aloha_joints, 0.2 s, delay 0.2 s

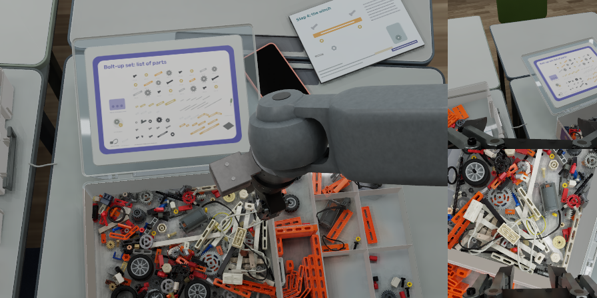R joints 42 72 -91 97 47 -42 -42, 403 16 110, -1 9 -100, 95 33 2, 40. L joints 136 -49 -111 -124 -58 30 44, 304 438 322, 76 -31 -57, -39 -92 -1, 101. Camera 117 82 1223, 32 -2 -95, -6 -100 0
[2.373, -0.856, -1.943, -2.158, -1.015, 0.529, 0.775, 1.00, 0.730, 1.250, -1.594, 1.694, 0.819, -0.725, -0.728, 0.39]

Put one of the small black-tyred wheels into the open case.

[2.373, -0.856, -1.943, -2.158, -1.015, 0.529, 0.775, 1.00, 0.790, 1.156, -1.689, 1.727, 0.993, -0.725, -0.602, 0.40]
